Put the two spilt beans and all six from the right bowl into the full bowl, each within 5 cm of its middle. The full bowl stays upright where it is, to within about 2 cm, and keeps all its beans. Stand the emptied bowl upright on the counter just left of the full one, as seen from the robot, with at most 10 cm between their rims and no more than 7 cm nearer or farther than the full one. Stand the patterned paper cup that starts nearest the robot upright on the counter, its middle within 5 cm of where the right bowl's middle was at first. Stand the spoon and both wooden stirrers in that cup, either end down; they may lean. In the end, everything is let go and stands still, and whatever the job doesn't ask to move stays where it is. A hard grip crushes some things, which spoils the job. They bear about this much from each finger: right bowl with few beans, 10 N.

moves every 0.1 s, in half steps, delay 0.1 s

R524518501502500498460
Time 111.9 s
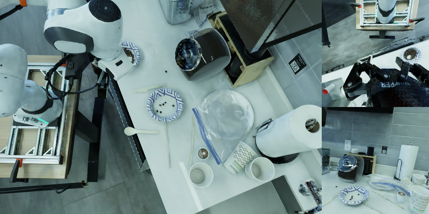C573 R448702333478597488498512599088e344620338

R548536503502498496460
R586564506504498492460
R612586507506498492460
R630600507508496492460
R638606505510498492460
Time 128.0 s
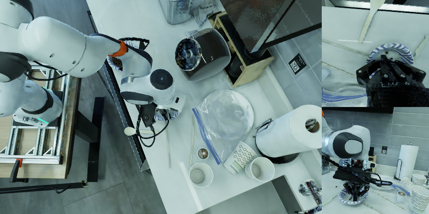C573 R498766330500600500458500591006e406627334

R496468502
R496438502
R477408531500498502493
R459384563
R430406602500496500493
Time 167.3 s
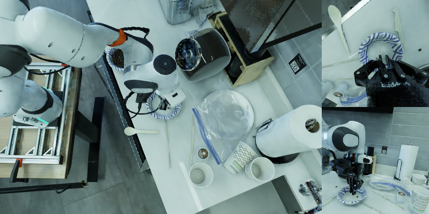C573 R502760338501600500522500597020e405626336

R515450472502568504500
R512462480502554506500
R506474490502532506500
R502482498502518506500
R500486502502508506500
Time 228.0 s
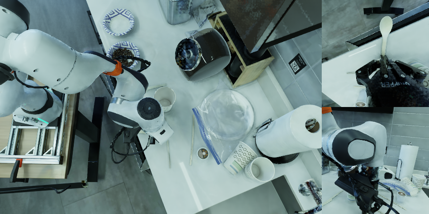C573 R488766306499600501503499600010e401625329

R528362503487516474490
R542334509477530453490
R544326519469540439490
R527372527477532449490
R517384536479532447490
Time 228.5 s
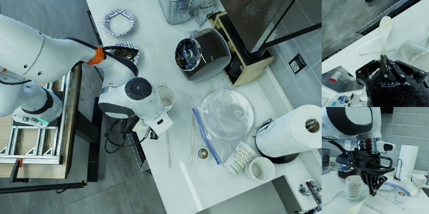C573 R497741305519598488516509598010e386620332

R509416530485526458490
R515408526481530452490
R511420522485526458490
R511410528483528452490
R505422528487524456490
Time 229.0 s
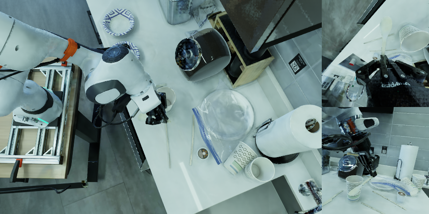C573 R501724309539587470535516592010e372617336

R505412536483528450490
R501426532487522456490
R503432544483526452490
R501446542485524458490
R507444558479530447490
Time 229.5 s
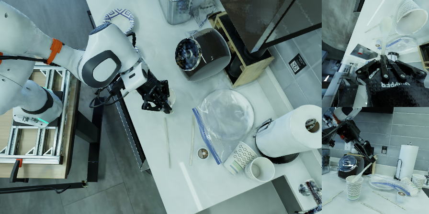C573 R504710314554570453553515583010e365617343

R509454550485524456490
R512456566479528445490
R518456578475532437490
R520474574481526446490
R524498567489514458490
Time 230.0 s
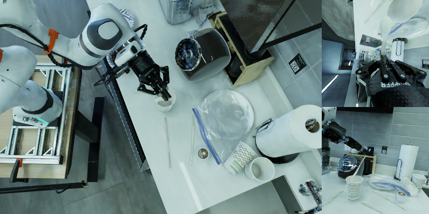C573 R503703324559542431573509568010e363618351

R527508539499504476490
R528512519504500486490
R526508511506498492490
R524504511506498492490
R520502514504496494490
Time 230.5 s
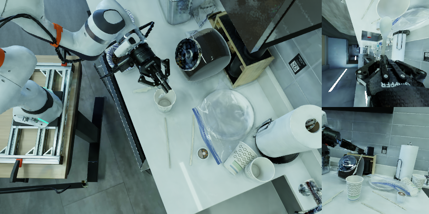C573 R503703329559532426577503564010e368618351

R518502516504496494490
R514504514504496496490
R510504510
R506504506
R502502502
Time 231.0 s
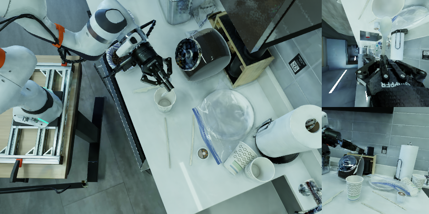C573 R506703330561532428576500565010e370618350

hold
hold
hold
R500528502
R500558502
R498594500
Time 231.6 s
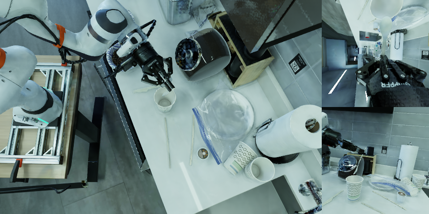C573 R506704331562532428576499565010e372618349

R494620494
R494632494
R496636494
R498616496
R498596498
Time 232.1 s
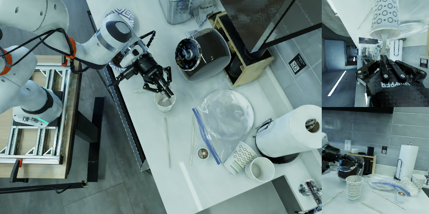C573 R506724331563532429575499566010e387620343

R500558500
R502528502
R502506504
R500496502
R496494502
